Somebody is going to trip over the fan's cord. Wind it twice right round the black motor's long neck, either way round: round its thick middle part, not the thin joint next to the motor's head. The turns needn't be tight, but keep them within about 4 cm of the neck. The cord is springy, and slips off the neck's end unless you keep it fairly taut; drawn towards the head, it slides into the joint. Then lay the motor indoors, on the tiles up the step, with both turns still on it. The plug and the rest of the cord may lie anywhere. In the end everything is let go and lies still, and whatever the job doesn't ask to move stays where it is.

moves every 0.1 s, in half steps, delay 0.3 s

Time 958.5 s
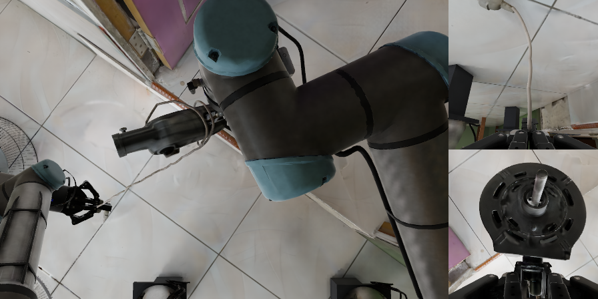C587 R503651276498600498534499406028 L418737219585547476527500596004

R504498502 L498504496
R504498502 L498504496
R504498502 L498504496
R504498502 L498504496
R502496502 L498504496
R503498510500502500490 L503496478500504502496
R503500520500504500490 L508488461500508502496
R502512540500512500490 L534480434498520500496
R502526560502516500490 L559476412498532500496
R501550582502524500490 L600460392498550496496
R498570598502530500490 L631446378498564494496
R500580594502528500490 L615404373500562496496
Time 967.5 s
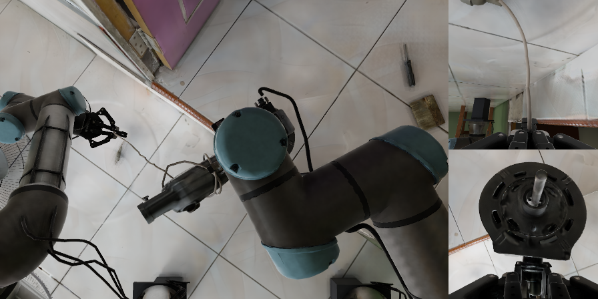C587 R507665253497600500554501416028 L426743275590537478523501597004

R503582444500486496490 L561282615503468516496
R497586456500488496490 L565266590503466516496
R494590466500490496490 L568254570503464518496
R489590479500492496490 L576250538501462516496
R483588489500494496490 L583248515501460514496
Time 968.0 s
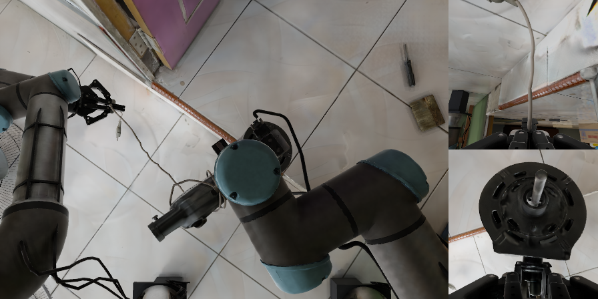C587 R508675245499600500560500420028 L431720292590543490510501599004

R480586507500498496490 L600252492501458512496
R477584521 L613258477500456508496
R477578547500506496490 L632270458502456504496
R478572567500510496490 L645282445502456500496
R484566611500518496490 L660304434504460494496
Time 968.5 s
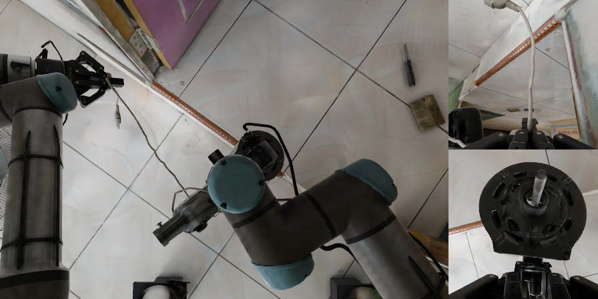C587 R506688243501600500563499422028 L443683298585551508490501599004

R491558653500526498490 L670326428503462490496
R504548672498530498490 L659368437505468488496
R513538680498534498490 L643404446505474488496
R519528655498530498490 L612442461505480490496
R522522631498524498490 L587466473504486492496
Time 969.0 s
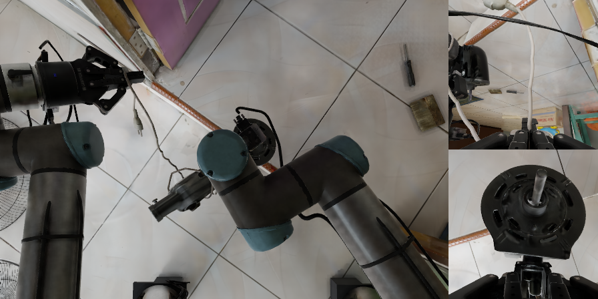C587 R503698255502600499558498419028 L465652291581551527468500595004

R517516589498516498490 L555482483502492496496
R513510557500510500490 L533490490
R508508532500506500490 L518494493
R505506516 L510494495
R502506508 L506496498
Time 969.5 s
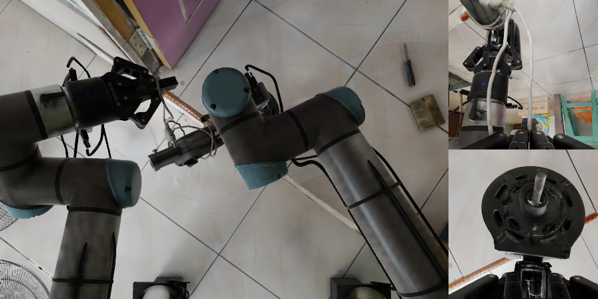C587 R505701276503600498546497411028 L481644286580547536459500591004

R502504506 L504496498
R502504504 L502496498
hold
hold
hold
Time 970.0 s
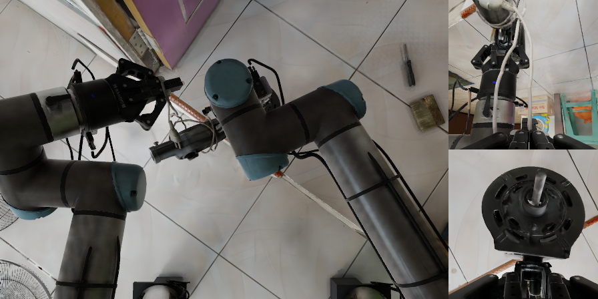C587 R506702279503600498545497411028 L483643285580547537458500591004

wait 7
R503500518500504500490 L514504501502498498496
R508502538500508500490 L526506502
R520504573498514498490 L558520507502492498496
R532510604498520498490 L585532511502490498496
R550514641498526498490 L621558517500486498496
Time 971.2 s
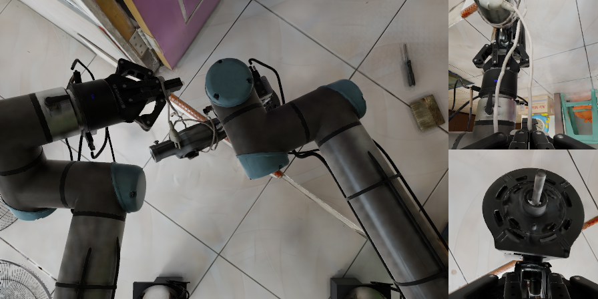C587 R506702279503600498544497410028 L483643285580547537458500591004

R568518670500532498490 L650582521500482498496
R585522677500530500490 L672606522500482498496
R597524679502528500490 L682624521500480498496
R604526664502522500490 L686638521500482500496
R607528652502516502490 L685646519500482500496
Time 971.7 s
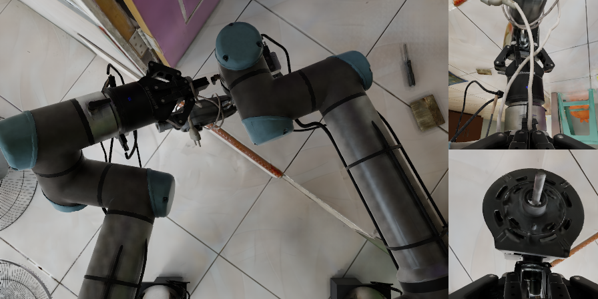C587 R511704296503600497534496406028 L497649287579546542453500588004

R606528636502510502490 L673660516498482500496
R605526624502506502490 L663674510498482500496
R594524605502500504490 L637678506498482500496
R581520587502496504490 L614680503498482502496
R564516566502492504490 L586670499498482502496
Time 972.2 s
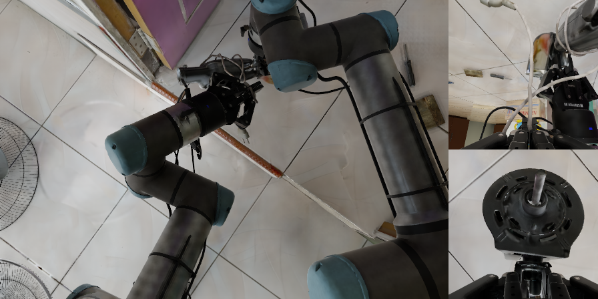C587 R526707320503600498524497403028 L524669291574546549445500583004

R549512549502490504490 L566658494500484502496
R534508534502488502490 L548638493500486500496
R521506525502488502490 L534618494500488500496
R513502519502490502490 L524592495498490500496
R507502516502492502490 L516572497498494500496
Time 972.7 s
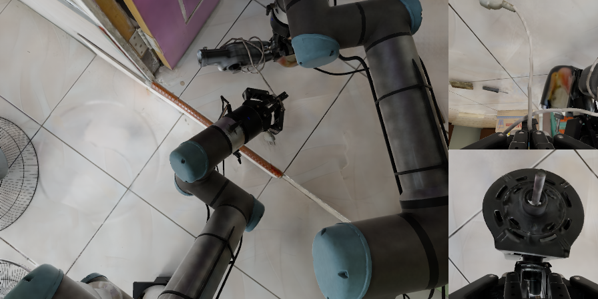C587 R538710332501600499526498404028 L540695292569547556437500578004

R505500510 L510548497
R502500508 L506532498
R502500506 L504518498
R500498506 L502512498
R500498504 L502508496
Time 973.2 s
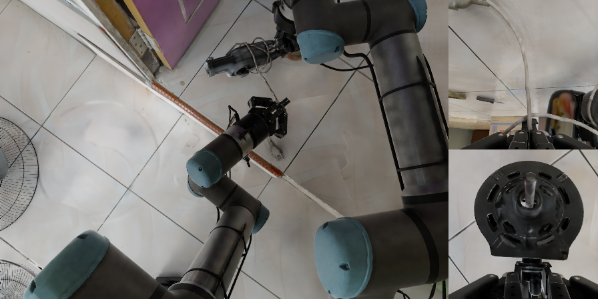C587 R540711335500600499531499405028 L543708292566547559434500575004

L502506496
L502504496
L502502498
hold
hold
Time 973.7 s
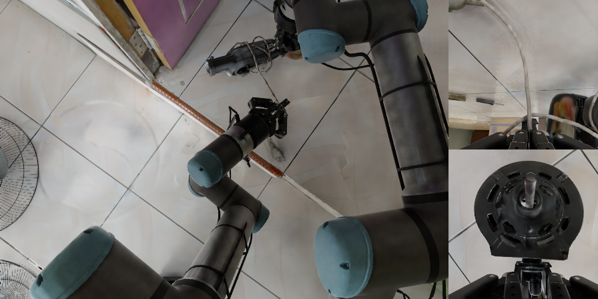C587 R540711335500600500532500405028 L544710292566547559433500575004

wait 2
R500510500502500496490 L500510500
R500518500504500492490 L500522500
R502534500505500484490 L500542500
R500550498507500476490 L500558502
R500556498508500471490 L500566502
R500558498508500469490 L500570502
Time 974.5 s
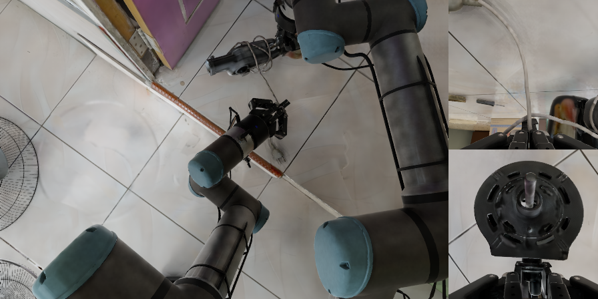C587 R540711336501600501531500405028 L544711292566547559434500575004

R500554498508500471490 L500564502
R500550498509500475490 L500558502
R500542498507498480490 L500548502
R500536498505498482490 L500540502
R500528498503498486490 L498530502
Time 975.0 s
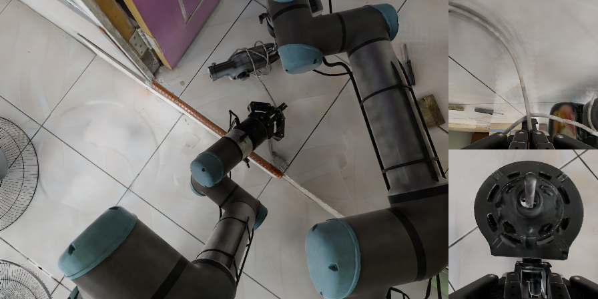C587 R541719336515599505531500405028 L544721292566547558434500575004

R500522498503500490490 L498522502
R500514498502500494490 L498514502
R498512498 L500508502
R498508496 L500502502
R498506496 L500500502
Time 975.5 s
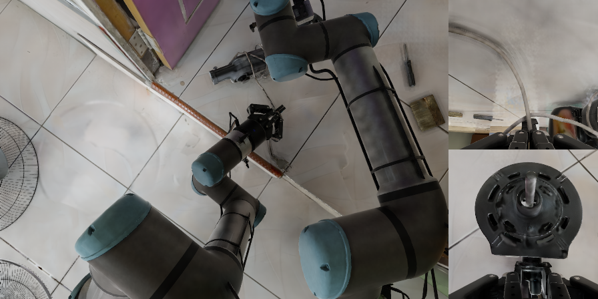C587 R541723336523597508531500405028 L544727292566547558434500575004

R498506496
R498506496
R498506496
R498506496
R498506496
R498506496
R498506496
R498506496
R498506496
R498506496 L500498502502498500539
R498506496 L500498502502500500539
R498506496 L500498502500500500539
R498506496 L498500502500500500539
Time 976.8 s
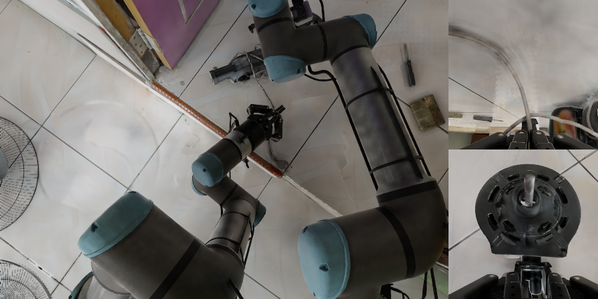C587 R541724336524597508531500405028 L544728292566547559434500575004

R498506496 L498500502500500500533
R498506496 L498500502500500500517
R498506496 L498498504
R498506496 L498498504
R500506496
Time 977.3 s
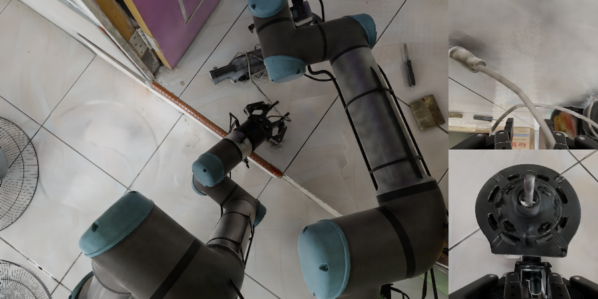C587 R541724336524597508531500405028 L544728292566547559434500575041

R500504496
R500504496
R500504496
R500504496
R500504496
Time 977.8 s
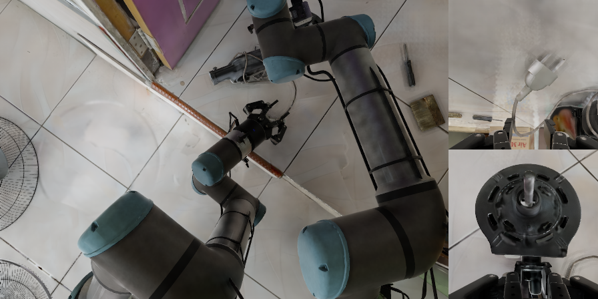C587 R541724336524597509531500405028 L544728292566547559433500575043

R502504496 L491494490
R502504496 L483488483
R502504496 L468476470
R502504496 L455464459
R502504496 L437452444
R502504496 L420442431
R502504496 L407436421
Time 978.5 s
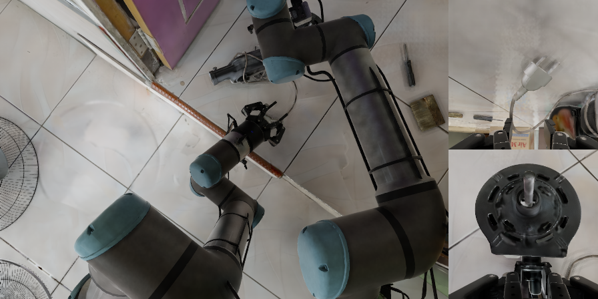C587 R541724336524597509532501405028 L542727291566547559433500575043

R502504496 L399432418
R502504498 L403438424
R502504498 L410444431
R502504496 L427456446
R502504496 L444466459
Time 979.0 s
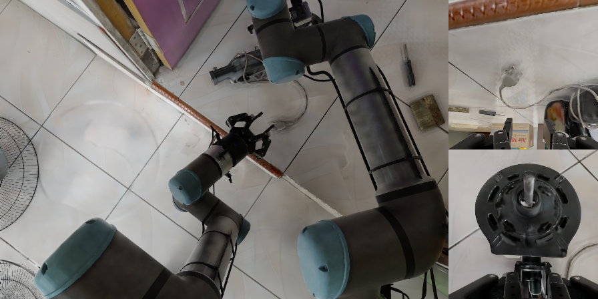C587 R541724336524597509532501405028 L530718281566547559434500575043

R502504496 L462478472
R502504496 L477488483
R502504496 L487494491
R502504498 L494496496
R502504498 L498498498
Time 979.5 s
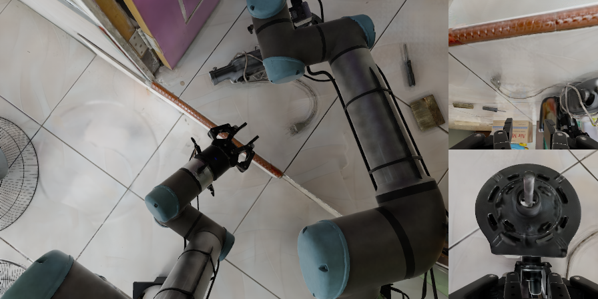C587 R541724336524597509532501405028 L520712273566547559433500575043

R502504498
R502504496
R502504496
R502504496
R502504496
R502504498
R502504498
R502504498
R502504498498500500530
R502504496498500500530
R502504496498500500530
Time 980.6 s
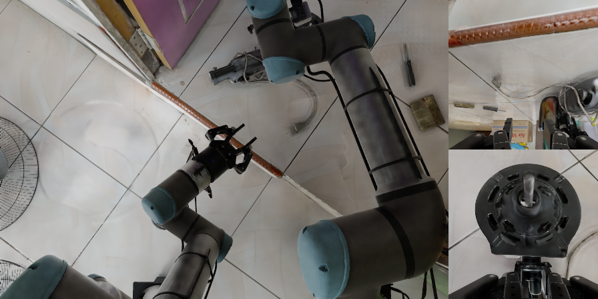C587 R541724336524597509532501405028 L519711272566547559434500575043

R502504496498500500530
R502500500500500500521
R502498500500500500506
hold
hold
